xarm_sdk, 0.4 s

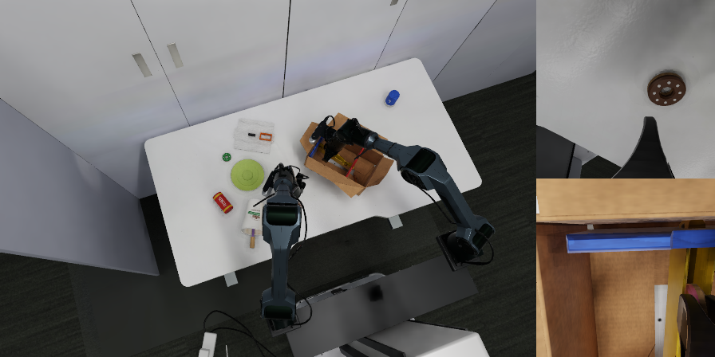R 459 -58 85, 13 9 -99, 64 -77 1, 9. L 323 120 72, -17 -20 -96, 73 -69 1, 53. Camera 48 321 1455, 26 -9 -96, -32 -95 0
right.set_servo_cartesian([459.1, -58.2, 84.7, 179.4, -9.1, 39.8])
right.set_gripper_position(74)
left.set_servo_cartesian([322.8, 119.6, 72.2, 179.4, 15.2, 46.4])
left.set_gripper_position(454)

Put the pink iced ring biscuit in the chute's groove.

right.set_servo_cartesian([461.3, -55.5, 85.9, 179.1, -9.9, 40.1])
right.set_gripper_position(36)
left.set_servo_cartesian([322.9, 119.5, 72.3, 179.4, 15.2, 46.4])
left.set_gripper_position(463)
